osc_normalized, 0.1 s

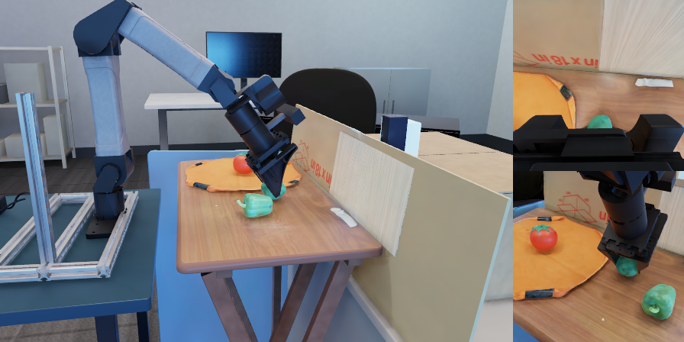R 349 -38 23, 59 6 -80, 9 -100 0, 44. Camera 151 -897 317, 18 94 -28, 98 -19 1

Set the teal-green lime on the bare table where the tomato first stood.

[0.000, 0.000, 0.000, 0.000, 0.000, 0.000, 0.23]
